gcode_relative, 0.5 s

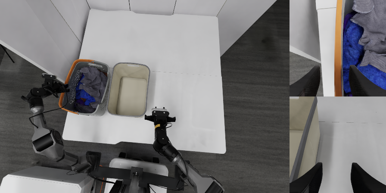R 347 -109 271, 78 0 -63, 0 -100 1, 37. L 467 524 199, 55 -7 -83, -12 -99 0, 38. Camera 210 -37 1071, 25 2 -97, 8 -100 0

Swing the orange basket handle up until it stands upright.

T1 G91 G1 X0.1 Y0.7 Z0.9 A0.3 B-0.2 C0.4 S38.3
T2 G91 G1 X3.7 Y0.3 Z-9.1
